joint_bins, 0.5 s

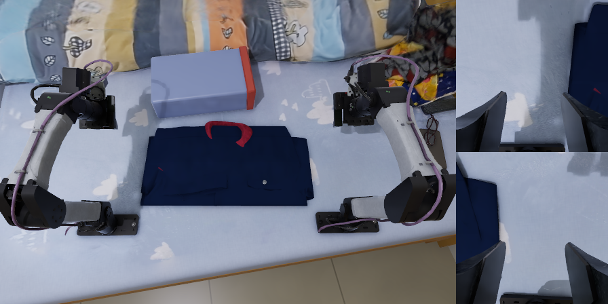R joints 3 75 71 -58 1 2, 281 -387 190, 46 1 -89, 2 -100 0, 62. L joints -4 75 73 -60 -2 -2, 282 384 196, 48 0 -88, -2 -100 -1, 55. Camera -209 -21 983, 44 1 -90, -1 -100 -2

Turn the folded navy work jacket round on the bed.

151 127 88 171 140 146 151 103 130 88 174 114 109 123
